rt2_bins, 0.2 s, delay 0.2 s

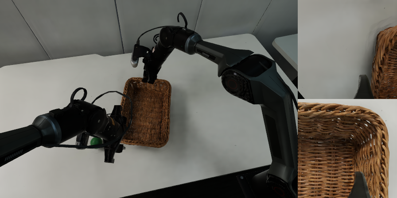R 475 -37 108, 17 35 -92, 95 -29 7, 54. L 214 90 118, 9 -23 -97, 95 -29 16, 54. Camera 2 44 663, 53 -10 -84, -19 -98 0

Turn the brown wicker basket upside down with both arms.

0 130 132 119 125 131 129 122 128 126 118 121 130 128 122
